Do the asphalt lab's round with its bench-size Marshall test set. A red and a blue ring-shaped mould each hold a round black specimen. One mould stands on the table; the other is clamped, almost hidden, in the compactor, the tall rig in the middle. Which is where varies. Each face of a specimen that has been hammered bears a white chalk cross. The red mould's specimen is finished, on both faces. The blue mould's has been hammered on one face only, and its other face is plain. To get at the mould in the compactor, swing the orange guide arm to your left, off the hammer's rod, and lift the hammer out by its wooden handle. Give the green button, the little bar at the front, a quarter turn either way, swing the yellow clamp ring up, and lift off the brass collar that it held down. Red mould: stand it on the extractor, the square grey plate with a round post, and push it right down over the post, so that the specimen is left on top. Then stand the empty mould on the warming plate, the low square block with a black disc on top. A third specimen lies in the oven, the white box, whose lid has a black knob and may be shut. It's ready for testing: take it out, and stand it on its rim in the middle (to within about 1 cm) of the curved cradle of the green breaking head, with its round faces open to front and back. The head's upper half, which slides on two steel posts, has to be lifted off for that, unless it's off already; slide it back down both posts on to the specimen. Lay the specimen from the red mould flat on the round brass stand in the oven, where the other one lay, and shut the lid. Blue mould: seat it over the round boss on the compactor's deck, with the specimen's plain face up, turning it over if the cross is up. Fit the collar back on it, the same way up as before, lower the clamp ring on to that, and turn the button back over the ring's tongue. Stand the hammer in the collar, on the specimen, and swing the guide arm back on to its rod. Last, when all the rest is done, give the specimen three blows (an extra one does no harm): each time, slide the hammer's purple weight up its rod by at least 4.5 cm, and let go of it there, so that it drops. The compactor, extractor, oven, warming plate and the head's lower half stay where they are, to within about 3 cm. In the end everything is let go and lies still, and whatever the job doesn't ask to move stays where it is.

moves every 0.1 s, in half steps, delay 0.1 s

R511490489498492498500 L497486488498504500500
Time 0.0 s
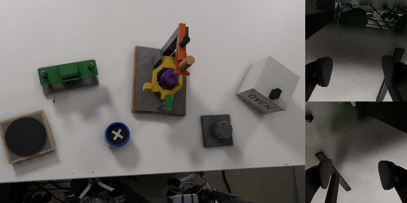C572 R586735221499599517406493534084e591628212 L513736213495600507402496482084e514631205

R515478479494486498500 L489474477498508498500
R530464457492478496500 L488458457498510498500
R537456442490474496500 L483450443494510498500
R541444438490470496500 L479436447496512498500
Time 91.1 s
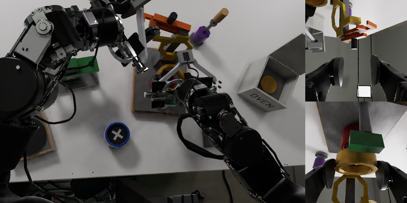C572 R549653297492580560401501485071e595626235 L528613311574547549445500584045e466602243

R498490506
R498490506
R498490506
R498492506
R498492506
R498492506
R498494506
R500494506
R500494504
R500494504
R500494504
R500496504
R500496504
R500496504
R500496504
R500496504
R500496504
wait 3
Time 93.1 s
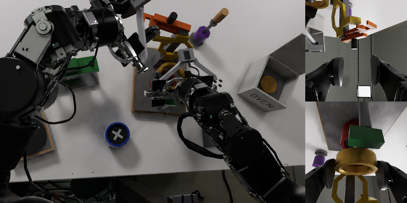C572 R549652298492579561401501485071e595626235 L528613311574547549445500584045e466602243

hold
R506472492514500501490
R511446483528500503490
R539418476524494503490
R571410473512490499490e553496489
R596450465500486496490e575490472
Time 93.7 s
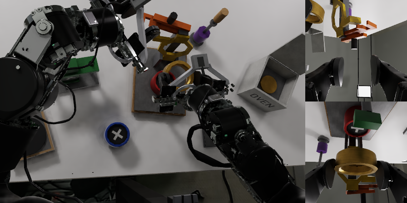C572 R555637294487569571402501481071e602626230 L528613311574547549445500584045e466602243

R599500445490486496490
R572580413480488491490
R545618406484492491490
R508638386478490495490
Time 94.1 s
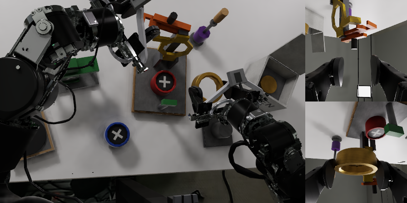C572 R568642286483569570403502475071e614624219 L528613311574547549445500584045e466602243

R486638369474488495490
R460610372478488495490
R446588377480490495490
R445568405484492499490
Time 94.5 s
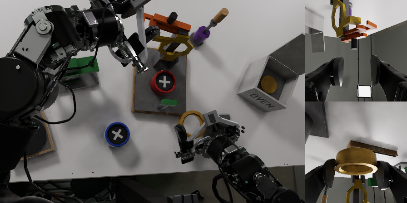C572 R563663264482578560406503467071e615622202 L528613311574547549445500584045e466602243

R455560432488492501490
R480552465492496500490
R497546482494500500490
R501534488
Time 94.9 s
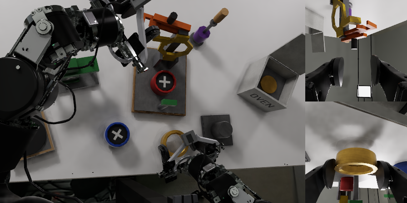C572 R558672257480580557406501465071e612622198 L528613311574547549445500584045e466602243

R499526486
R499514488e490500490
R499508488
R501508488494500500490
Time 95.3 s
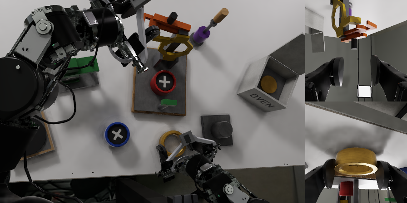C572 R558674257480579557406501465071e611622197 L528613311574547549445500584045e466602243

R501508488494500500490
R501508486494500500490
R501508486494500500490
R499508486494500500490
R501508488
R501508486
R501508486
R499508486
R499508486
R501508486
R501508486494500500514
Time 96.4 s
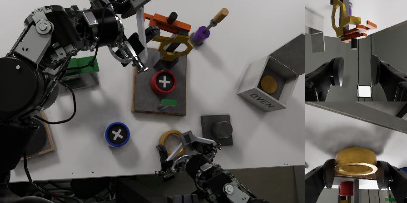C572 R558674258480580557406501465071e611622197 L528613311574547549445500584045e466602243

R501508486494500500514
R501508488494500500511
R501508486
R501508486
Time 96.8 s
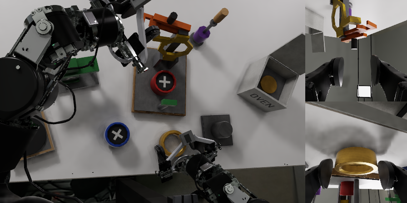C572 R558674258480579557406501465083e611622197 L528613311574547549445500584045e466602243

R501510486
R501510486494500498500
R505482478494500498500
R509454472494498496500
R487454523488500495500
R466470576482504493500
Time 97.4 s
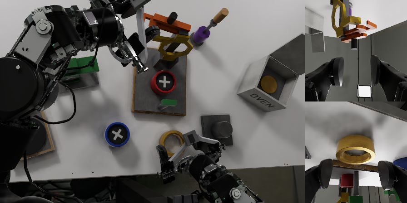C572 R558668257482582554406502466083e608623201 L528613311574547549445500584045e466602243

R446466626484508495496
R443460635484510497500
R458450622484510499500
R477440611486512497500e459484650
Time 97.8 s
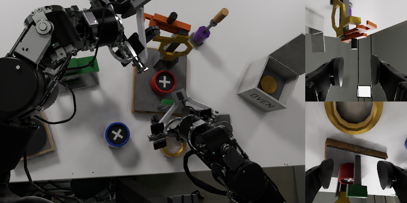C572 R550661280488588545404502472080e597627223 L528613311574547549445500584045e466602243

R498450586492512496500e509470637
R515464571500508494500
R522500543500502492500e531474560
R513530519496502496500e513492517
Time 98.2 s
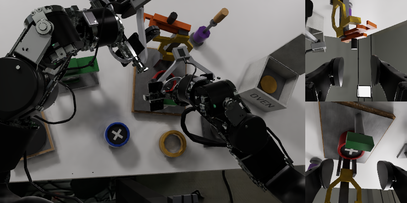C572 R549652296491588546402501479080e595624243 L528613311574547549445500584045e466602243

R504538498494500496500
R504532490494500496500
R503524486492500498500
R503520484492500498500
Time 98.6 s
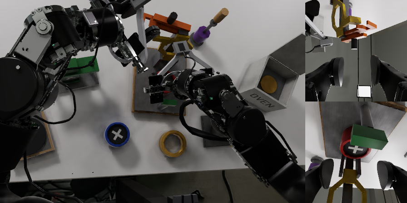C572 R549656298492588547402502480080e596623245 L528613311574547549445500584045e466602243

R505516484492498498500
R505514486494498498500
R505514484494500498500
R503514484492500498500
R503516484492498498500
R505514486492498498500
R505514486492500498500
R505514486494500498500
R505514484494500498500
R505514484492498498500
R503516484492498498500
R505514486494500498500
R505534484492500498500
R507554482490500498500
R507560476488500495500
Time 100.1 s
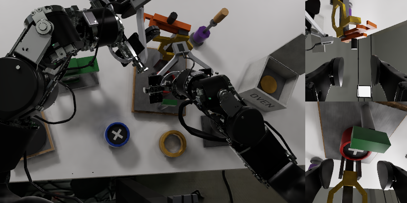C572 R549659298492588547402502480080e596623244 L528613311574547549445500584045e466602243

R505550476488500497500
R501538480490500498500
R501534482492500498500
R501526484492500500465
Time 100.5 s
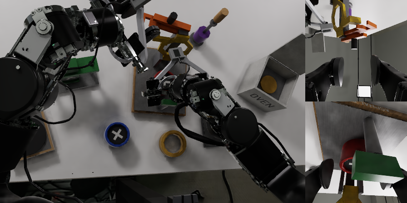C572 R550665297493589546402502481080e596624242 L528613311574547549445500584045e466602243

R501520482492498500465
R501514484492498500478
R505514484494500498484
R505514484494500498484
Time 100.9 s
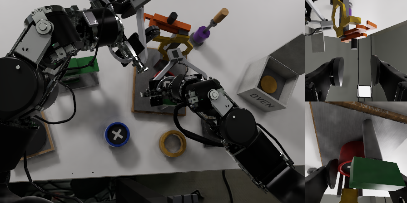C572 R549665297492589545402502480062e596624242 L528613311574547549445500584045e466602243

R503514484492500498484
R503516484492500498490
R503514484494500500490
R502494494498500500490
R504476506502502498490
R502468504
R500466504
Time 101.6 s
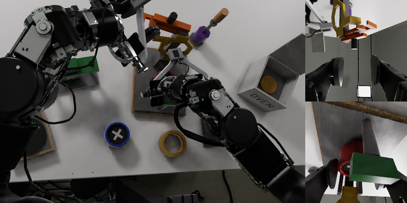C572 R550662297493589545402502481062e596624242 L528613311574547549445500584045e466602243

R500472500
R502480498
R502492498
hold
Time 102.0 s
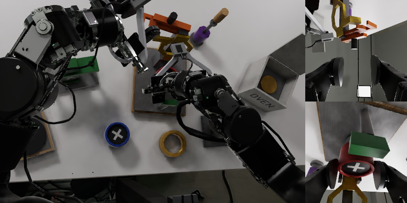C572 R549658297492589546402502481062e596623244 L528613311574547549445500584045e466602243

R504502496
R504502496
R502502496
R502502496
R502502496
R504502498
R504502498
R502502496
R502504496
R502504496
R504504496
R504476492506498500490
R505450488516498503490
R527422481526496505490
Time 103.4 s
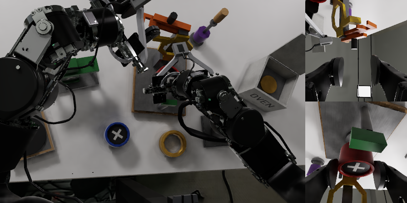C572 R549652297491586551402502480062e599623243 L528613311574547549445500584045e466602243

R549412472530496505490
R594460467518494503490e581504432
R626512462504492498490e607494407
R650550453492494496490
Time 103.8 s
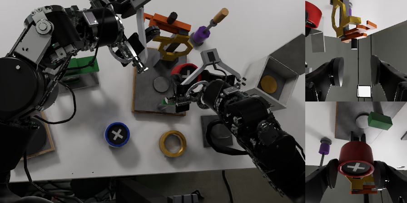C572 R562641293484576563403500475062e612621235 L528613311574547549445500584045e466602243

R655556451490490492490
R636542455487472487490
R618534452481454483490
R577512436479436483490
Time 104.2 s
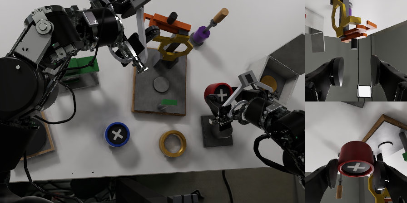C572 R584649284473582551411500454062e633612222 L528613311574547549445500584045e466602243

R550492422481428483490
R526492413483436489490
R524502415486450491490
R519522441490474494490
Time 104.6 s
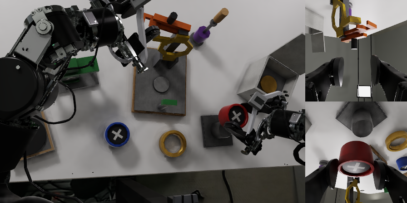C572 R590648270462588530439501420062e645600220 L528613311574547549445500584045e466602243

R512534465492490496490
R505532484
R503526488
R498516490
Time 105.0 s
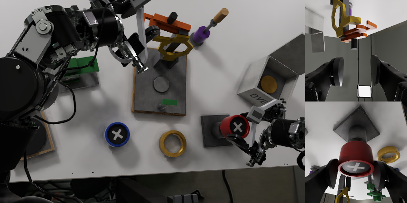C572 R592652266463589527443501418062e647597218 L528613311574547549445500584045e466602243

R498510490
R500506492
R500504492
R500504492
R502504492
R502504494
R502504494
R502504494
R502504494
R502504494
R502504494
R500502494
R500502496
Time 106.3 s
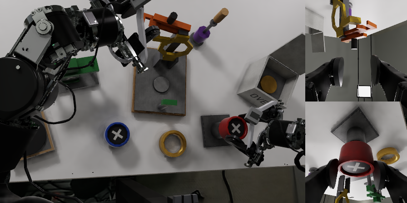C572 R592653265463589525443500418062e646598218 L528613311574547549445500584045e466602243

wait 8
R502506502502502498490
R504510508506506498490
R500516506504504498490
R496518500
R494516498
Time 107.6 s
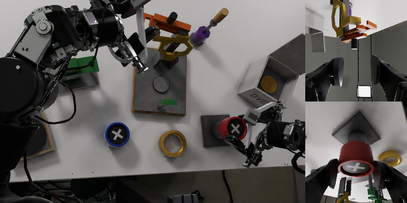C572 R592656266465590527442502419062e646599217 L528613311574547549445500584045e466602243

R496514500
R496508506
R498504508
R498506504
